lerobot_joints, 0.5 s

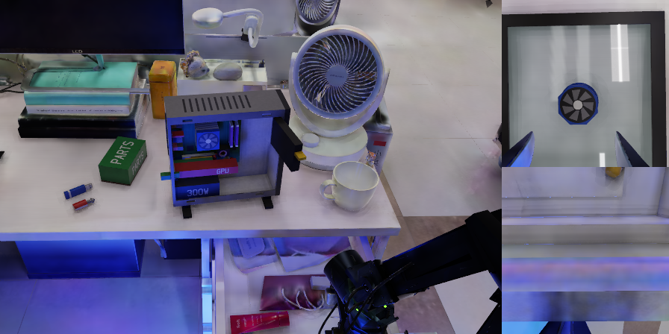R joints 29 88 27 -24 1 22, 166 -211 -50, 5 1 -100, 14 -99 0, 0. L joints 45 140 134 -65 12 35, 408 668 88, 36 6 -93, 15 -99 -1, 65. Camera -246 -40 699, 77 4 -64, 9 -99 5
{"right_j1.pos": 29.3, "right_j2.pos": 88.4, "right_j3.pos": 26.5, "right_j4.pos": -23.7, "right_j5.pos": 0.6, "right_j6.pos": 22.2, "right_grip.pos": 0, "left_j1.pos": 45.2, "left_j2.pos": 140.3, "left_j3.pos": 134.3, "left_j4.pos": -64.9, "left_j5.pos": 11.6, "left_j6.pos": 35.3, "left_grip.pos": 74}

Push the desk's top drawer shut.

{"right_j1.pos": 27.6, "right_j2.pos": 93.5, "right_j3.pos": 23.9, "right_j4.pos": 0.7, "right_j5.pos": 6.2, "right_j6.pos": 19.0, "right_grip.pos": 0, "left_j1.pos": 45.2, "left_j2.pos": 140.3, "left_j3.pos": 134.3, "left_j4.pos": -64.9, "left_j5.pos": 11.6, "left_j6.pos": 35.3, "left_grip.pos": 76}
